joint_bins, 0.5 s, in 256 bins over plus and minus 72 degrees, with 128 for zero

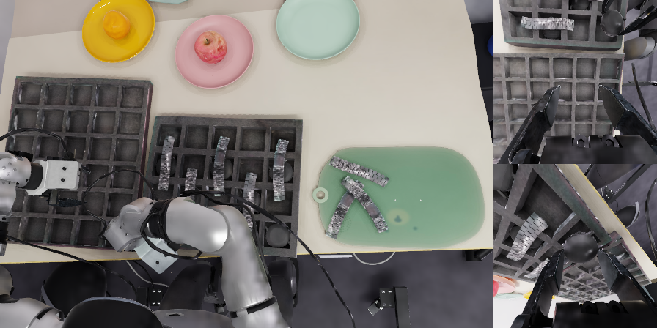R joints -111 -1 89 22 -19 -37 59, 202 125 64, 13 12 -98, -67 74 1, 48. L joints -79 85 -68 20 -26 1 -88, 276 250 126, -1 -35 -94, -100 1 1, 58. Camera 147 -203 867, 22 16 -96, 2 -99 -16

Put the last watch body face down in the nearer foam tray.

129 129 128 130 126 127 127 115 128 128 128 128 128 128 129 181
